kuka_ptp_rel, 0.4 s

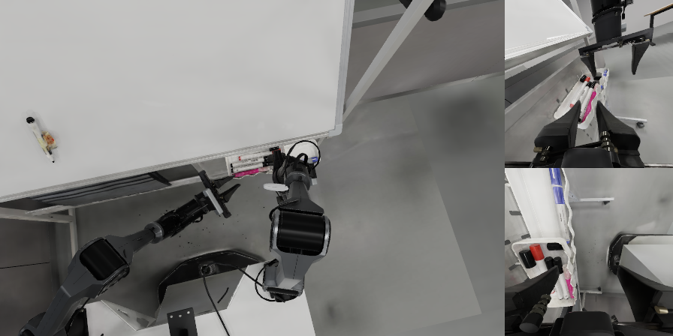R joints -21 106 -43 17 31 56, 270 -362 -137, 8 12 -99, -100 3 -8, 99. L joints -57 147 -78 12 -54 16, 295 -226 -125, 38 -90 -22, -88 -29 -37, 25. Camera 115 -257 831, 22 -4 -98, -23 -97 -1

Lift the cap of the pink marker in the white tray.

R: PTP_REL {A1 -0.03, A2 0.01, A3 -0.10, A4 -0.30, A5 0.10, A6 0.17}
L: PTP_REL {A1 -0.01, A2 0.36, A3 -0.23, A4 0.02, A5 -0.01, A6 0.25}
